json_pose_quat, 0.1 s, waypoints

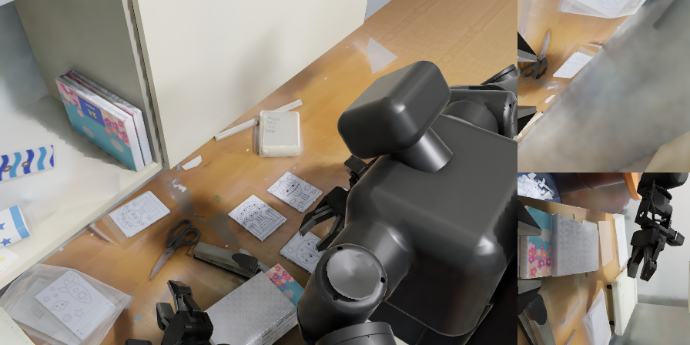R 182 -23 141, 19 94 -29, 98 -20 0, 45. L 290 286 193, 88 -41 -23, -8 -61 79, 45. Camera -114 528 986, 43 -54 -72, -78 -63 0
{"right": {"position": [0.182, -0.023, 0.141], "rotation": [0.377, -0.623, -0.507, -0.462], "gripper": 0.045}, "left": {"position": [0.290, 0.286, 0.193], "rotation": [0.393, 0.760, 0.197, 0.479], "gripper": 0.045}}

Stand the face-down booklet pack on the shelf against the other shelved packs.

{"right": {"rotation": [0.376, -0.624, -0.506, -0.462], "gripper": 0.046}, "left": {"position": [0.262, 0.294, 0.168], "rotation": [0.426, 0.768, 0.218, 0.425], "gripper": 0.053}}
